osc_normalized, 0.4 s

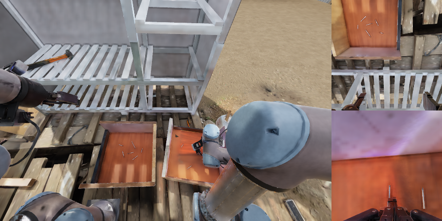R 352 -297 72, 4 -20 -98, -96 26 -9, 0. L 378 367 553, 47 0 -88, 0 100 0, 87. Camera 86 3 897, 59 -2 -81, -2 -100 1

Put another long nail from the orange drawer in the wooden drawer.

[0.010, -0.014, -0.057, -0.011, 0.000, -0.012, 0.65, 0.000, 0.000, 0.000, 0.000, 0.000, 0.000, -1.00]
